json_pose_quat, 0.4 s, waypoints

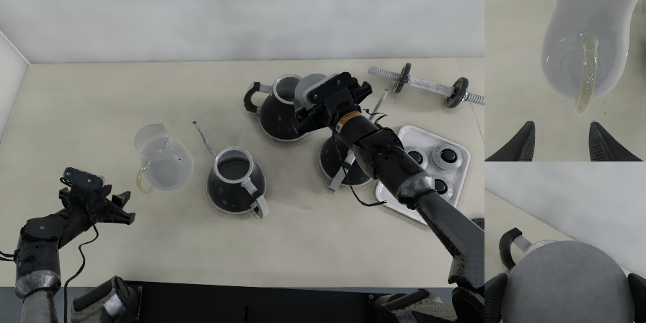R 423 -127 272, 82 32 -47, 47 -85 24, 88. L 226 315 160, 63 -18 -75, -31 -95 -4, 41. Camera 4 -2 869, 40 4 -92, 3 -100 -3
{"right": {"position": [0.423, -0.127, 0.272], "rotation": [0.022, -0.812, -0.272, -0.515], "gripper": 0.088}, "left": {"position": [0.226, 0.315, 0.160], "rotation": [0.039, 0.923, -0.154, 0.350], "gripper": 0.041}}

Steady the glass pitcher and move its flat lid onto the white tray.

{"right": {"position": [0.428, -0.188, 0.270], "rotation": [-0.011, -0.808, -0.236, -0.540], "gripper": 0.074}, "left": {"position": [0.226, 0.329, 0.162], "rotation": [0.008, 0.928, -0.101, 0.359], "gripper": 0.053}}
